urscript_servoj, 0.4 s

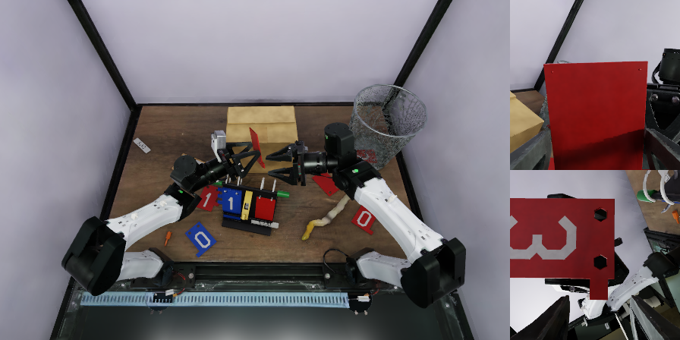R joints 26 68 57 -13 -57 97, 230 -34 318, 9 97 -23, -49 -16 -86, 42. L joints -36 74 36 49 28 -38, 279 18 321, 44 -88 16, -81 -31 51, 64. Camera -172 3 959, 52 1 -86, 0 -100 -1
servoj([0.4461, 1.1858, 1.0012, -0.2259, -0.9920, 1.6962]) # right
rq_move(139) # right
servoj([-0.6226, 1.2842, 0.6259, 0.8561, 0.4959, -0.6548]) # left
rq_move(81) # left

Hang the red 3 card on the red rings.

servoj([0.4811, 1.2047, 0.9961, -0.1748, -0.9562, 1.7249]) # right
rq_move(194) # left
